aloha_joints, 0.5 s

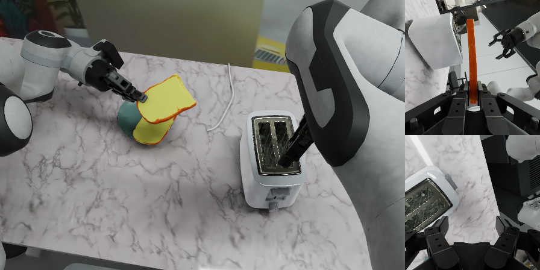R joints -2 -15 -5 -127 13 94 59, 398 -206 334, -28 28 -92, -87 33 36, 70. L joints 25 50 -12 -82 -54 65 13, 556 153 217, -41 -91 -1, -18 8 98, 11. Camera 67 -81 931, 49 7 -87, 15 -99 0
[0.439, 0.874, -0.201, -1.437, -0.937, 1.135, 0.234, 0.12, -0.027, -0.254, -0.085, -2.208, 0.231, 1.637, 1.029, 0.82]

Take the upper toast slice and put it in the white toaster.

[0.406, 0.823, -0.291, -1.555, -0.978, 1.111, 0.361, 0.00, -0.047, -0.047, -0.120, -1.976, 0.362, 1.462, 1.145, 0.73]
